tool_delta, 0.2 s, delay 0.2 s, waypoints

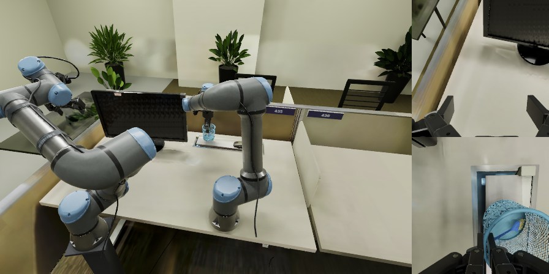R 15 787 1202, 0 100 0, 18 0 98, 7. L -631 491 897, -8 87 48, 99 1 14, 88. Camera 921, 0 57 82, 100 0 0

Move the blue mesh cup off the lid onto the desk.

R512358510500500501494
